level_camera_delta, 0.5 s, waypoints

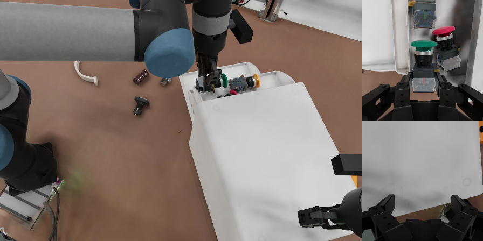R 275 510 33, 1 100 -3, 100 -1 -2, 85. L 61 545 376, 0 98 -21, 25 -20 -95, 34. Camera 832, 0 90 43, 100 0 0

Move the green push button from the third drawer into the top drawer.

R500500500 L501514496500500500466
